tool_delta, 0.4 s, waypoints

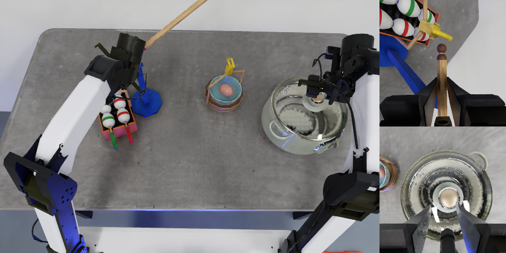R 381 629 422, 6 94 33, 98 1 -19, 41. L -192 614 506, -27 69 67, -61 -66 44, 15. Camera 852, 2 89 45, 100 -2 0

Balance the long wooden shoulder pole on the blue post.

R517441493516524483495 L506494507499505506485
